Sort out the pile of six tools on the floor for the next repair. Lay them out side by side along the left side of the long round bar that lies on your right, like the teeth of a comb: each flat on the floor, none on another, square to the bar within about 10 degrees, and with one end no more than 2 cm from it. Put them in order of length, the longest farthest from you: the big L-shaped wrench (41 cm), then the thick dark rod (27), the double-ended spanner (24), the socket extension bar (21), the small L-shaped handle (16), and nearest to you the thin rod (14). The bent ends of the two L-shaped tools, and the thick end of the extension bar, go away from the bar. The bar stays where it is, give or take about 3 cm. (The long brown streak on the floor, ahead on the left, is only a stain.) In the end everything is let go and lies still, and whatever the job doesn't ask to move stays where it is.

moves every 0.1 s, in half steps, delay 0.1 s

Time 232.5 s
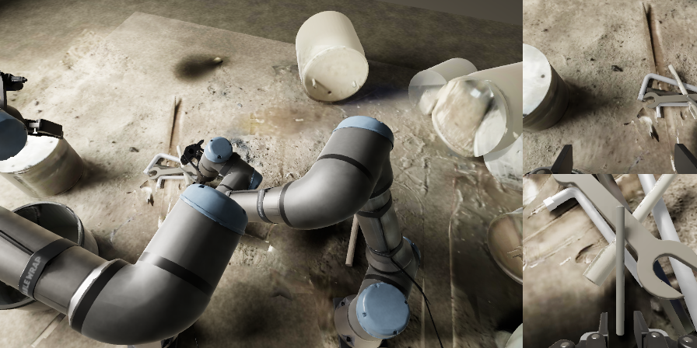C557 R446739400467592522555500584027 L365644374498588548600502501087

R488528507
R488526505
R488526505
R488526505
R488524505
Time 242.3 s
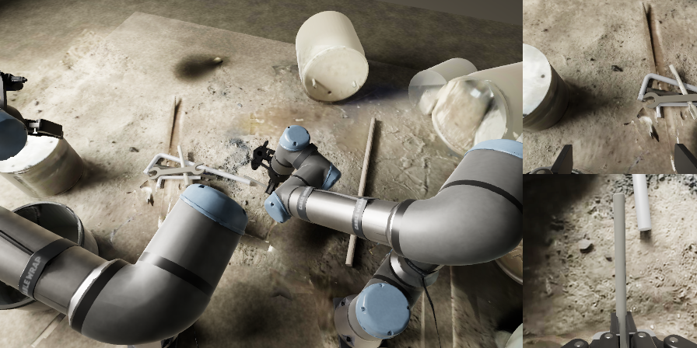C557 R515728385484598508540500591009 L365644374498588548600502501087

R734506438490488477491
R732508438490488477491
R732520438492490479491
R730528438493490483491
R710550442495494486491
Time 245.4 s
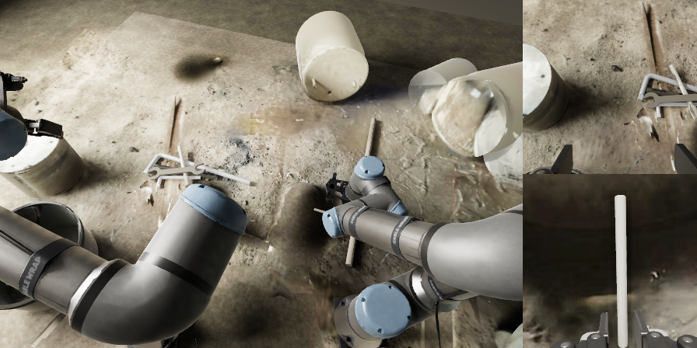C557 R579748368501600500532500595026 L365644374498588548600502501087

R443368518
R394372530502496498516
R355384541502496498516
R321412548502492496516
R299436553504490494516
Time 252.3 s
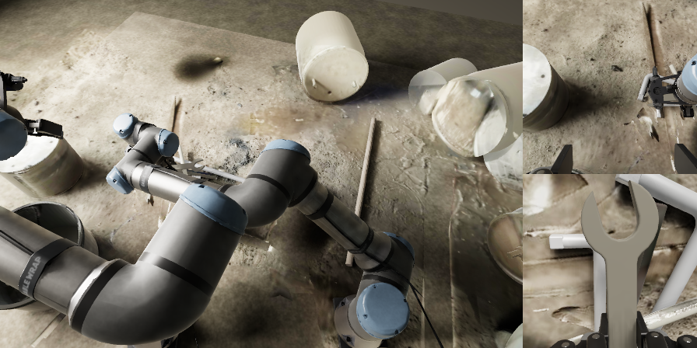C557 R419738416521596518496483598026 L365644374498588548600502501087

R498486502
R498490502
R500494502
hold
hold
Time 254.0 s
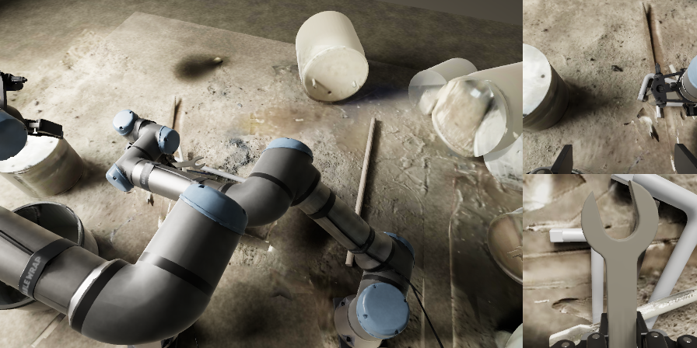C557 R421734416521596518496483598026 L365644374498588548600502501087

R670462519496506504490
R700472521494508506490
R718482522493512509490
R728490521493514509490
R732496521493518511490
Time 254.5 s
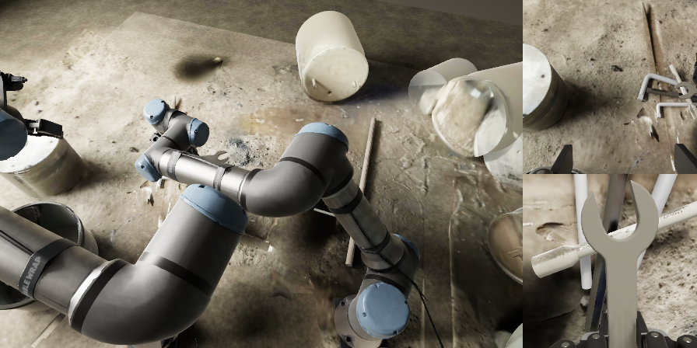C557 R446729420519597515499484599026 L365644374498588548600502501087

R734500522491518511490
R734502522491520513490
R734504522491520513490
R734504522491520515490
R734504522491520515490
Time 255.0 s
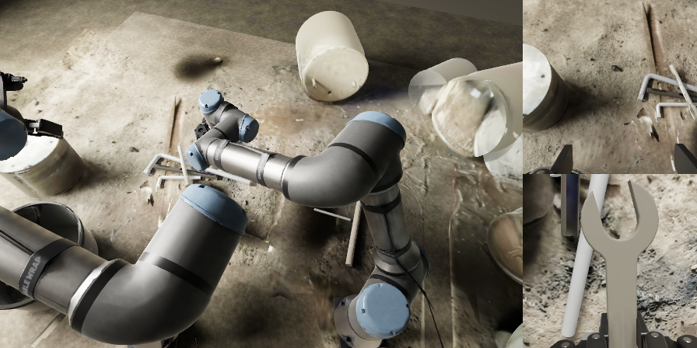C557 R478728423515598510509489599026 L365644374498588548600502501087

R734504522491520515490
R734504522493520515490
R734504522493520515490
R734504522493520515490
R734506522493520515490
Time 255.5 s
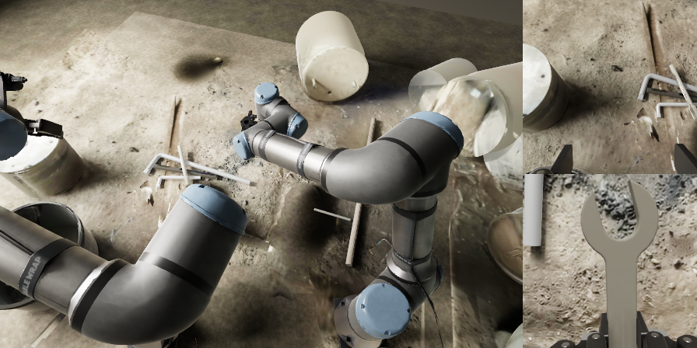C557 R517729427508600504521494598026 L365644374498588548600502501087

R734508522493520513490
R732518523495516510490
R730528523495514508490
R712550520496508506490
R692568518498506504490
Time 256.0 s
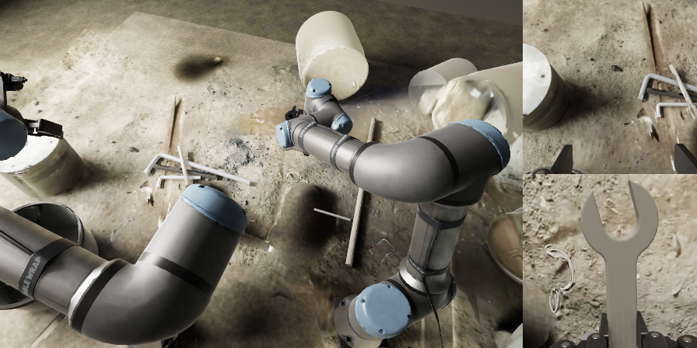C557 R552731431502600501530499595026 L365644374498588548600502501087

R645586513
R605594508
R564586503
R536576501
R518560501
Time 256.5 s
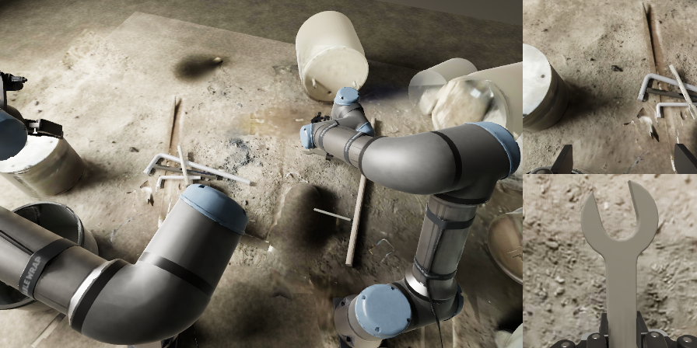C557 R573742433500600500532500595026 L365644374498588548600502501087

R508548499
R504536500
R500528498
R500520498498500500516
R500514498498500500516
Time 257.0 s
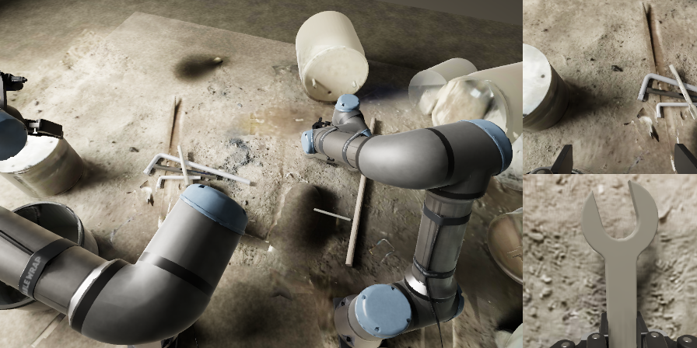C557 R575748434500600500532500595026 L365644374498588548600502501087

R500512498498500500516
R500510498500500500516
R498510500500500500516
R498512498
R500510498
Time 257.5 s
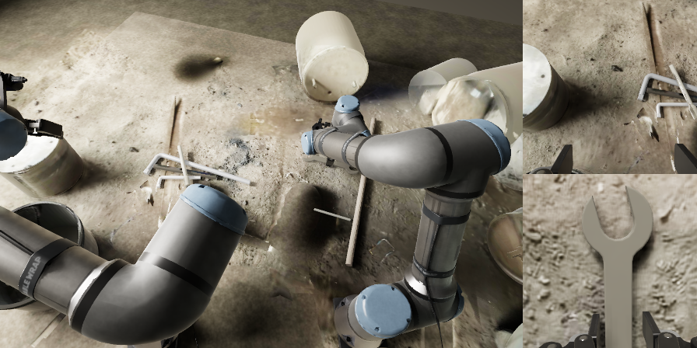C557 R575749434500600500532500595042 L365644374498588548600502501087

R500510498
R500508498
R500506498
R500506498
R500506498
R500506498
R498506498
R498506498
R498504498
R498504498
R498474498
R498444498
R465400495
R434360497500504502500
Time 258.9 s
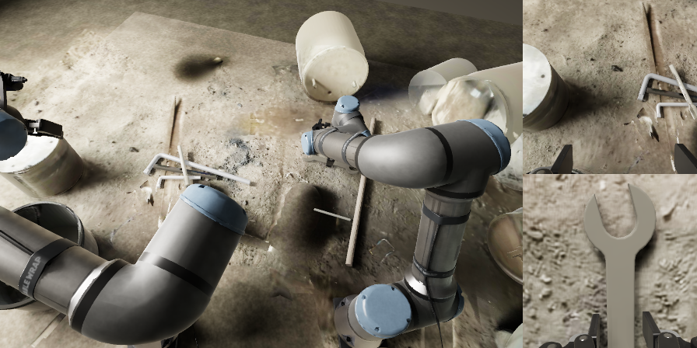C557 R575748433500600500532500595042 L365644374498588548600502501087

R381364491500510500492
R337378488500518500492
R302410483500528500492
R280436481500536500490
R268460479500542500500
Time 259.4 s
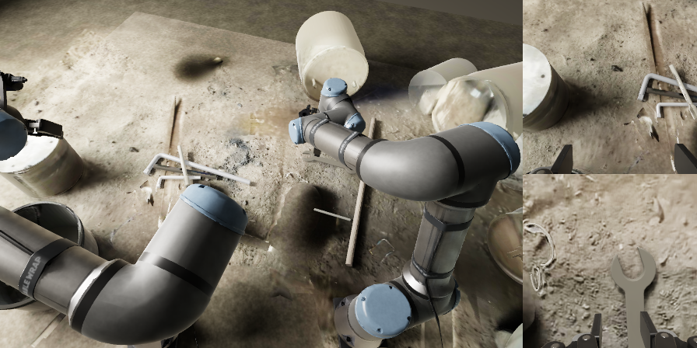C557 R557731432500600499539500592036 L365644374498588548600502501087

R262476480500548500500
R258486478500550500500
R258494478500552500500
R258498476500552500500
R258498476500552500500
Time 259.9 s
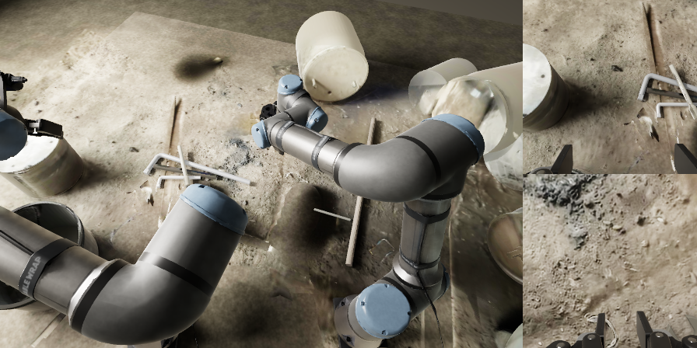C557 R521727429501600500560500580032 L365644374498588548600502501087

R256500476500552500500
R256500476498552500500
R256500476498552500500
R256500476498552500500
R256502476498552500500
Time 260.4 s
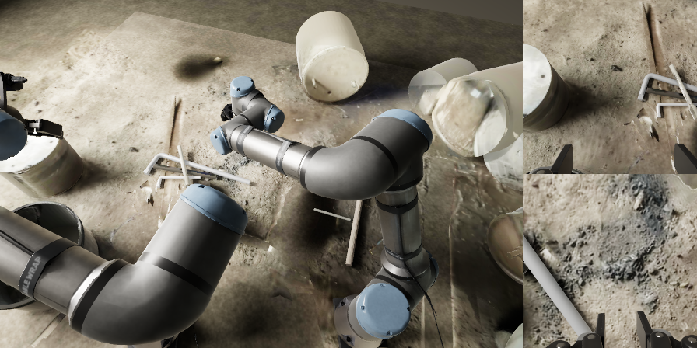C557 R485727427500600499580500561032 L365644374498588548600502501087

R256504476498552500500
R257510474500546500500
R259514474500540500500
R282526476500530498500
R302536479500522498500
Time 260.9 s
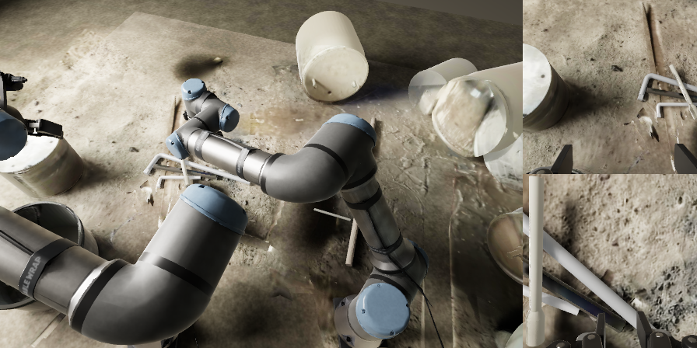C557 R449727424500600499592500539032 L365644374498588548600502501087

R348546483500514500500
R389554486500510500500
R431544489
R459532493
R478518496
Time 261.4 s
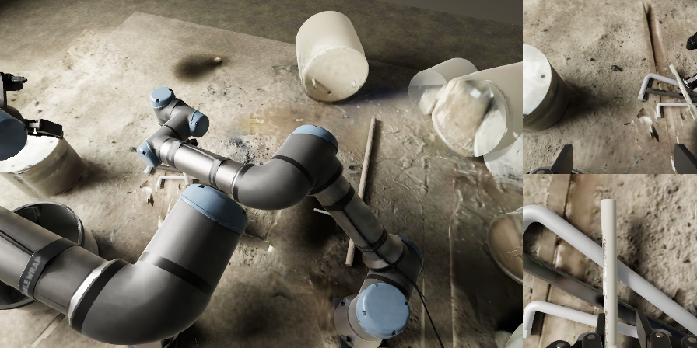C557 R427734422500600499595500531032 L365644374498588548600502501087

R488508497
R492504497
R496502496
R496502498
R496502498
R498502498
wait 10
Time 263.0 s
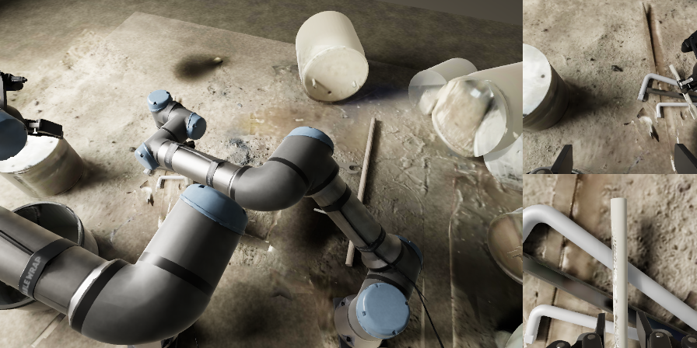C557 R425735421500600499595500531032 L365644374498588548600502501087

R500508502
R502518502
R502522502498500500500
R502526502
R502528502
R502528502
R502528502
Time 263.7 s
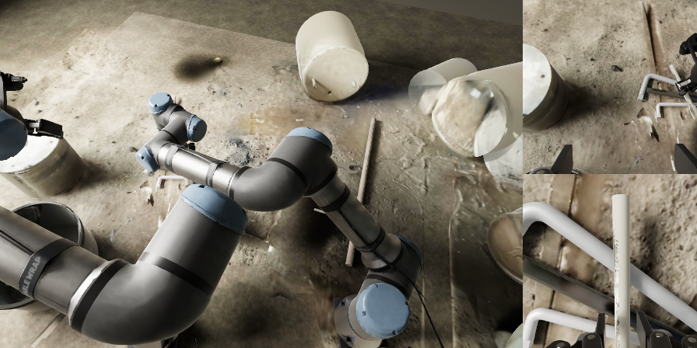C557 R425739421500600498595500531032 L365644374498588548600502501087

R502526502
R502526502
R504526502
R504524502
R504520502
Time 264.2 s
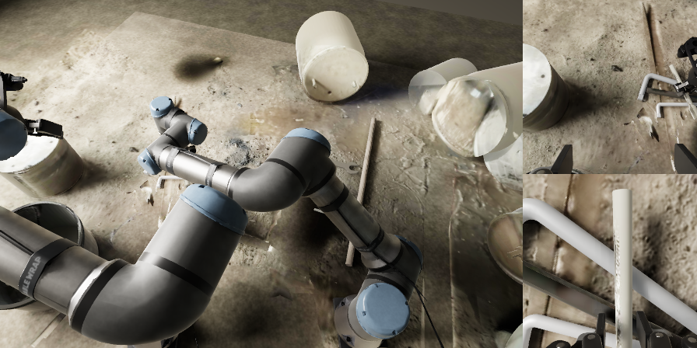C557 R425743421500600498595500531032 L365644374498588548600502501087

R502514502
R502510502
R502506502500500500469
R502504502500500500469
R502502502500500498469
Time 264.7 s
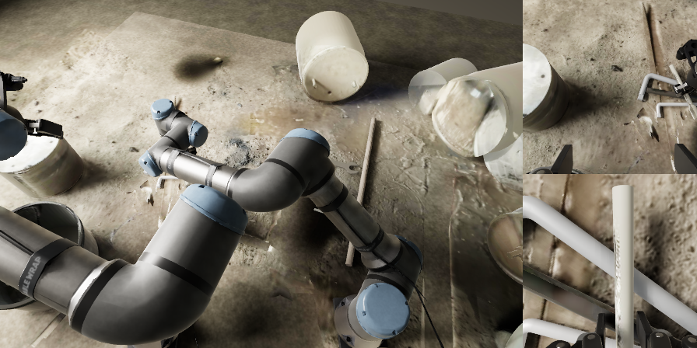C557 R425745421500600498595500531032 L365644374498588548600502501087

R502502502
R504502502500500498476
R504502502500500498484
R504492502500500500484
R504482502500500500484
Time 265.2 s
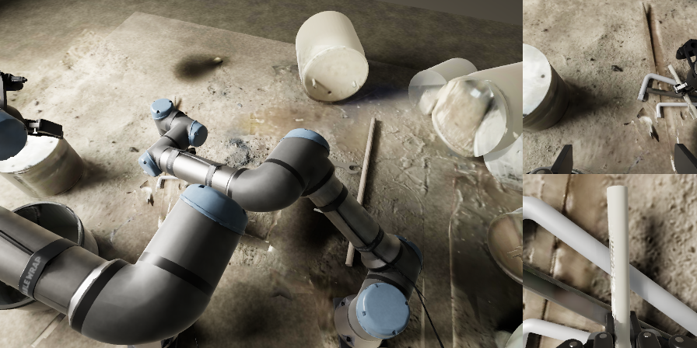C557 R425744421500600498595500531016 L365644374498588548600502501087

R504466502
R504448502
R502442504
R500442504
R500456504
R500470504
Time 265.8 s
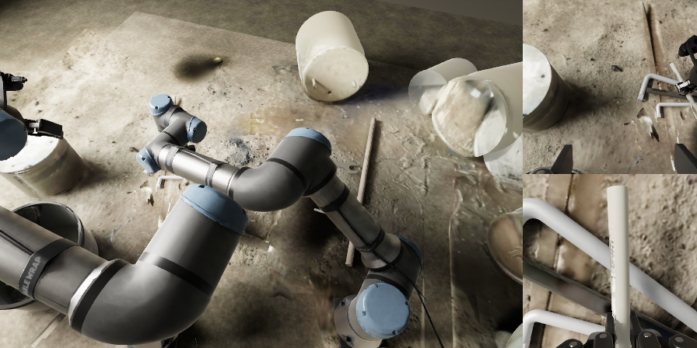C557 R425740421501600497595500531016 L365644374498588548600502501087

R500478504
R500484504
R500486504
R500488504
R500490504
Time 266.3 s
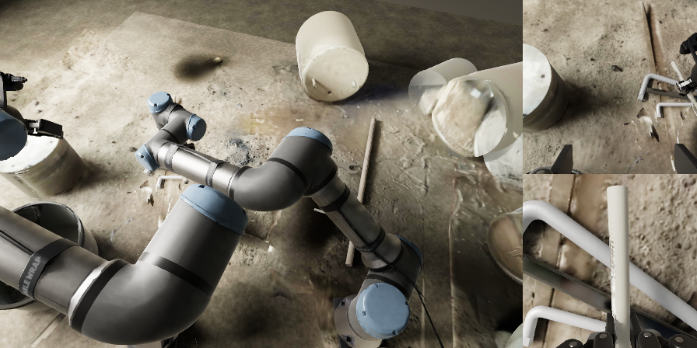C557 R425737421501600498595500531016 L365644374498588548600502501087

R500492504
R500496502
hold
hold
hold
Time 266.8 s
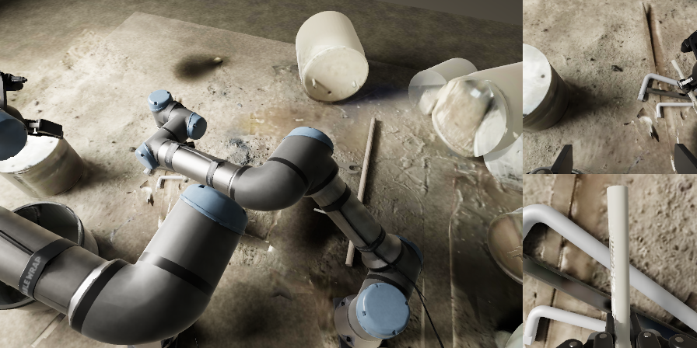C557 R425736421500600498595500531016 L365644374498588548600502501087

hold
R518486499
R534468497
R586460494500508498490
R630456492500516498490
R674464489500540500490
R704472489500562500490
R724482487500590500490
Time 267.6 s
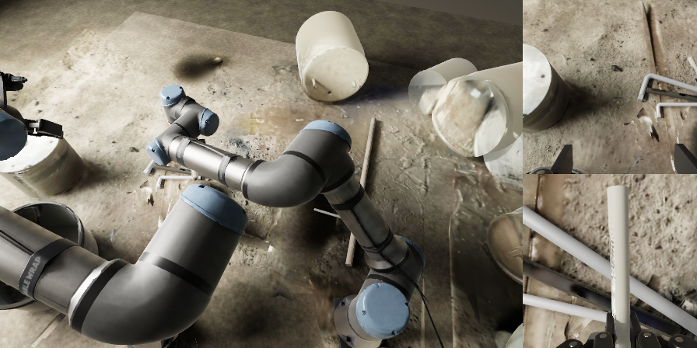C557 R439730421500600498597500524016 L365644374498588548600502501087

R733490484500610500490
R737496484500626500490
R739500484500634500490
R741502484500638500490
R741504484500640500490
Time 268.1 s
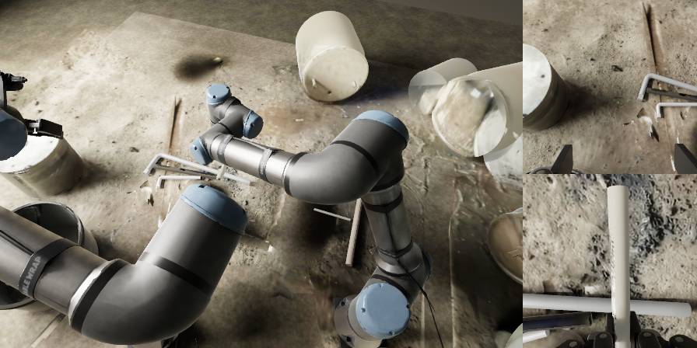C557 R474728419499600498595500468016 L365644374498588548600502501087

R741504482500640500490
R739504482500640500490
R739504482498642500490
R739502484498642500490
R741504484498638500490
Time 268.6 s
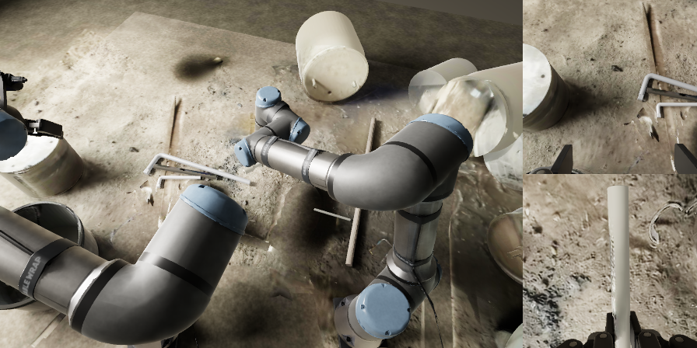C557 R510728417498600499548500412016 L365644374498588548600502501087

R739506484500636500490
R739516484500618500490
R737526482500602500490
R721548483500572500490
R705566484500548500490
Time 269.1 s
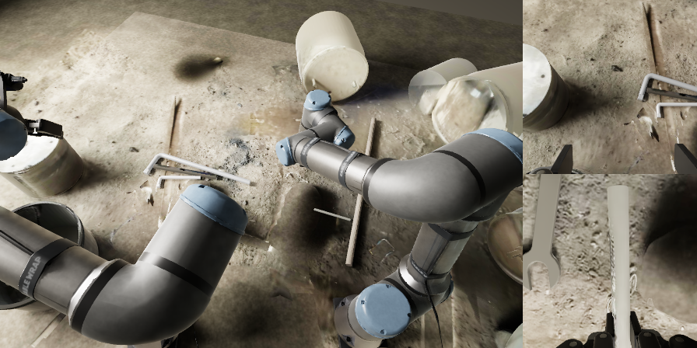C557 R546729415498600500484500401016 L365644374498588548600502501087

R657582486500528500490
R618592489500514500490
R573588490498506498490
R542578493
R522562494
